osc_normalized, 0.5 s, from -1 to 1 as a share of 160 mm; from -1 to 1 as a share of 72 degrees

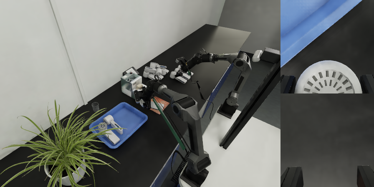R 412 -266 165, 54 -4 -84, -12 -99 -3, 39. L 468 113 104, 37 -7 -93, 73 -59 34, 55. Camera 0 741 842, 48 -60 -64, -78 -62 0

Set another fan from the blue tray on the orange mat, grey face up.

[-0.191, 0.362, 0.112, 0.050, -0.071, -0.022, 0.20, -0.168, -0.377, 0.053, -0.213, 0.121, 0.089, 0.71]
